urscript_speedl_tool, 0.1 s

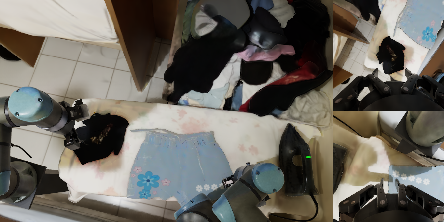R 256 947 5, 0 100 0, -95 0 -30, 41. L -305 820 162, 0 100 0, 31 1 -95, 88. Camera 984, 0 96 27, 100 0 0

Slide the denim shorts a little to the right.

speedl(in_tool([-0.004, -0.001, 0.012, 0.00, 0.00, 0.00]), a=5) # right
rq_move(136) # right
speedl(in_tool([0.000, 0.000, 0.000, 0.00, 0.00, 0.00]), a=5) # left
rq_move(1) # left
